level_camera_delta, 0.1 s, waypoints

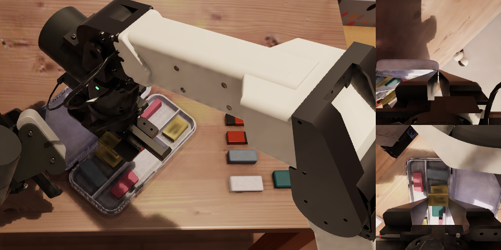R -12 639 300, 0 100 1, -78 0 62, 37. L -114 623 327, 23 46 86, -60 -63 49, 2. Camera 696, 13 88 46, 99 -15 0

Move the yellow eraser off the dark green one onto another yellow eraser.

R496524498500501500490 L500500500500501500498
